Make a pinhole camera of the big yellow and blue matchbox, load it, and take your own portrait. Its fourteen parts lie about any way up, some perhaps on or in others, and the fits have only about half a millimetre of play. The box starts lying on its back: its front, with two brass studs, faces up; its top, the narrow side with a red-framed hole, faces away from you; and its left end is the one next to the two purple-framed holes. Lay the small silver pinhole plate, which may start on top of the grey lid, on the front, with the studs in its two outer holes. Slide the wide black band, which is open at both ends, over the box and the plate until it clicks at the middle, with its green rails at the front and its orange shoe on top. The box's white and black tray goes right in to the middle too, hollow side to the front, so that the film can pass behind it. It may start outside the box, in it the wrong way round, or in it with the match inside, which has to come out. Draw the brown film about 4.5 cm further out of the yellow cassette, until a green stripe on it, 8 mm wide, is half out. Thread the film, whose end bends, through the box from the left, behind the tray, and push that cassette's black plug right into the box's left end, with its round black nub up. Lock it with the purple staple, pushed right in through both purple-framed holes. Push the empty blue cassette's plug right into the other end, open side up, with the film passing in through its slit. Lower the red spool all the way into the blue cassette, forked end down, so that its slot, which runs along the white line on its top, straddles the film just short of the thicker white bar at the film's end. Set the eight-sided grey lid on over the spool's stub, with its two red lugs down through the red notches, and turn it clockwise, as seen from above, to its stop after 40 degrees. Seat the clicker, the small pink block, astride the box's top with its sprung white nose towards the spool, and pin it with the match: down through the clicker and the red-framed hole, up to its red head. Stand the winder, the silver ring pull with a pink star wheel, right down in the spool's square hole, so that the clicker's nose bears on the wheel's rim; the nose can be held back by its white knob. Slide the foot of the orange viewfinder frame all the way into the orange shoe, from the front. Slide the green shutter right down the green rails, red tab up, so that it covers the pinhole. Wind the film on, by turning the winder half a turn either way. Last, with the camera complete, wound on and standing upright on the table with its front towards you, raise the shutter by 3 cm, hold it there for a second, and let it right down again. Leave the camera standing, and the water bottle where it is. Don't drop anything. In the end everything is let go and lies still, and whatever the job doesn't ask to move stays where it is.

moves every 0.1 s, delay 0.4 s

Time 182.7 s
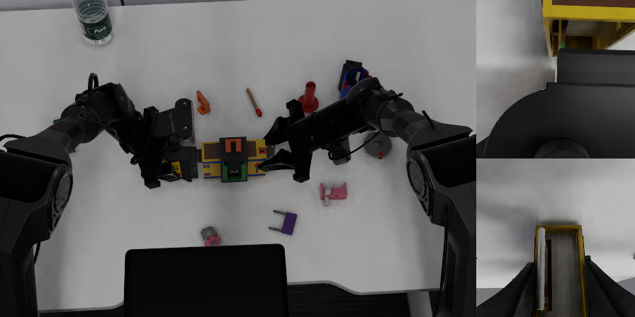C563 R510774386430571496505499400036 L472782386538592501506499400049

L498499502
L498499502
L499499502
hold
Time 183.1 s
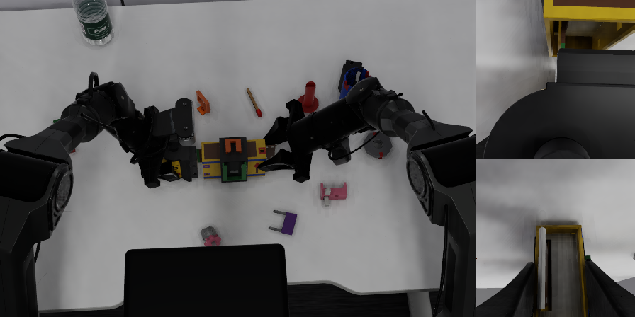C563 R510774386430571496505499400036 L472782387538592501506499400049

hold
L502499501
L505499502
L506499502
L507499502
L509499501
L510499500
L512499500
L513499500
L513499500
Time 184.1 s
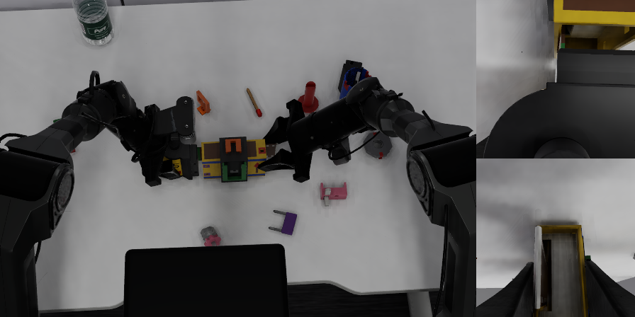C563 R510774386430571496505499400036 L473782388538593502506499400049

L513499499
L512499499
L511499498
L508499498
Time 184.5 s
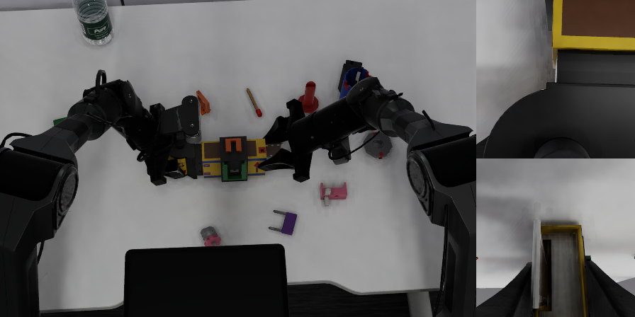C563 R510774386430571496505499400036 L475782388537593502506499400049

L507499498
L507499498
L506499498
L505499498
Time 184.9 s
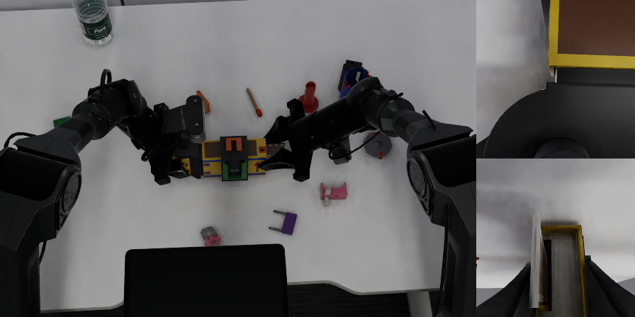C563 R510774387430571496504499400036 L476782388537593501506499400049

L504500498
L502500499
L501500499
L501500499
